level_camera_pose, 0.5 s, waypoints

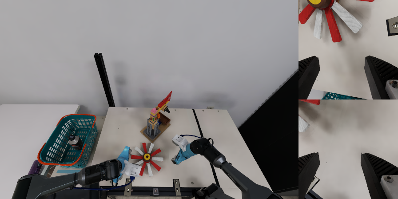R 199 763 277, -22 96 17, 74 5 67, 67. L -109 731 232, 8 91 41, -31 41 -86, 68. Camera 853, 2 71 70, 100 -3 0
R550691319478596517574505567067 L473683308508591541469541414068

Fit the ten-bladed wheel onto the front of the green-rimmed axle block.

R549690320477596518574505567068 L487687312512598514499514401068
